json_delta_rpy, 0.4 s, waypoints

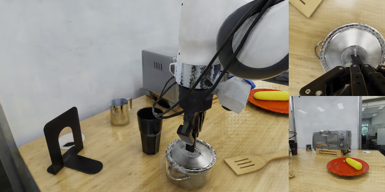R 522 233 87, -1 -1 -100, -30 95 0, 3. Camera 299 560 396, 71 -58 -41, -64 -77 -2

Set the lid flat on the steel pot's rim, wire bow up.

{"arm": {"position": {"x": 2.9, "y": 1.4, "z": -10.6}, "rotation": {"roll": 0.5, "pitch": -1.0, "yaw": -0.1}, "grip": 0.00}}
